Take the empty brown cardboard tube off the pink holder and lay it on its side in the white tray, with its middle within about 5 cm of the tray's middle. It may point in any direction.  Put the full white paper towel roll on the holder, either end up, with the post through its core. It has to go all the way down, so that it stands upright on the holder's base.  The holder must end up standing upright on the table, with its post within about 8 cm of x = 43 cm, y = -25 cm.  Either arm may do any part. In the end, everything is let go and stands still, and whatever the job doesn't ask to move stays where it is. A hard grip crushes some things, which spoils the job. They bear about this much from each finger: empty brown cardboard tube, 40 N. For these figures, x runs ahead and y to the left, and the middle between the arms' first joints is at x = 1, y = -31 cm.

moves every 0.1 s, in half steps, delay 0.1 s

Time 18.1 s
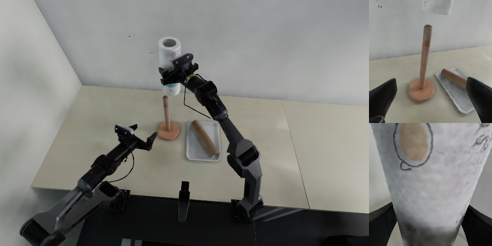C557 R480635404439520577579502562080 L456684358547526584588493453099

R466510486497494497490 L477500483523500509500
R482510494 L490500492514500505500
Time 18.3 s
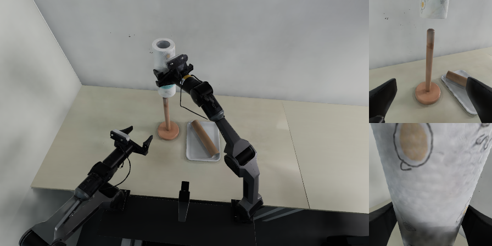C557 R477635403438520575577501564080 L454684356546522586588499453099

R489510499 L497496497507500502500
R492510500 L499496496
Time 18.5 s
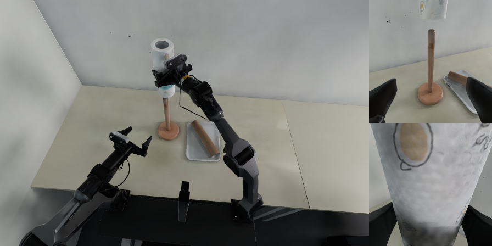C557 R477635402437520575577501564080 L454684356546521586588500453099

R492510500 L499496496
R494510500 L499498496
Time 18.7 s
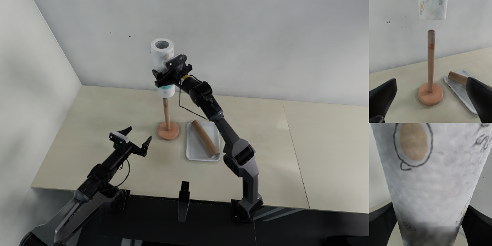C557 R477635402438521575577501564080 L454684356546521587588501453099

R494510500 L500500498
R496506501
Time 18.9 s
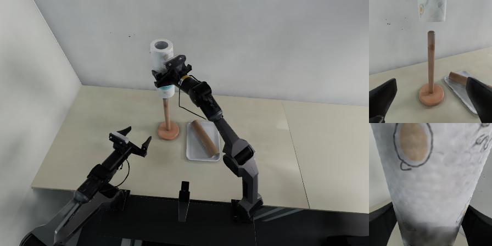C557 R476636402438521575577501564080 L453684356546520587588502453099

hold
hold
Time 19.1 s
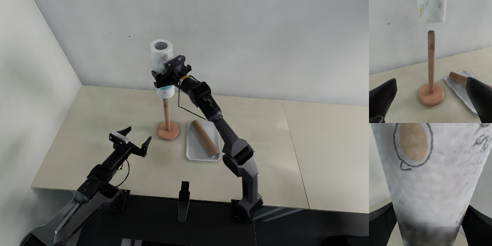C557 R476637403438522575577501564080 L453684356546520587588502453099

hold
hold
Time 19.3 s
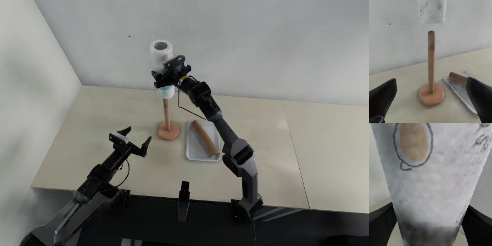C557 R476637403438522575577501564080 L453684356546520587588502453099

hold
R499506496500498502490
R496514493
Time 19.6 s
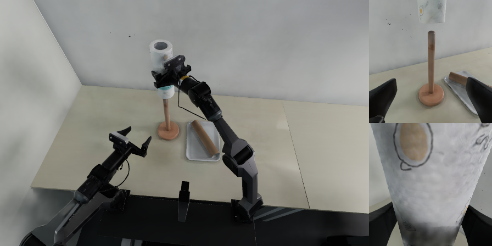C557 R476637403438522575577501564080 L453684356546520587588502453099

R497530495
R497538495503500503490
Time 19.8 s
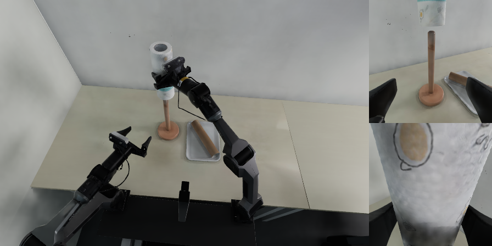C557 R476641403438523575577501564080 L453684356546520587588502453099

R499554494505500505490
R499568496505500505490
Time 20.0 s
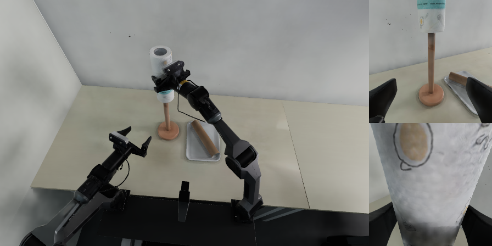C557 R475646402438523575577502564080 L453684356546520587588502453099

R500582498
R500588500
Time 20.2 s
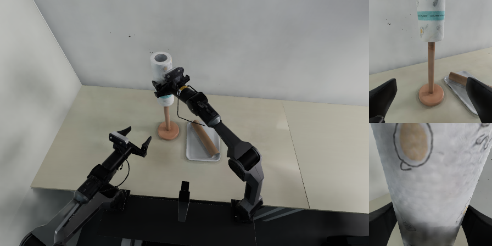C557 R475654402438523575577501564080 L453684356546520587588502453099

R500588498
R501586498
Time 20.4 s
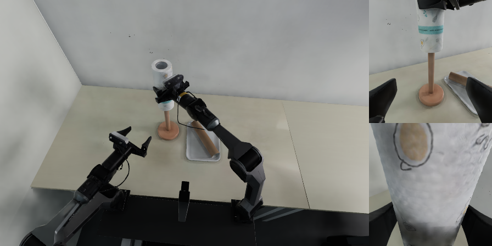C557 R475664402438523575577501563080 L453684356546520587588502453099

R501586498
R501586498505500503490
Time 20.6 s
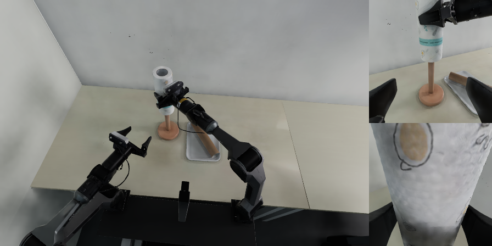C557 R475672402437523574577501564080 L453684356546520587588502453099

R502590500
R501598504
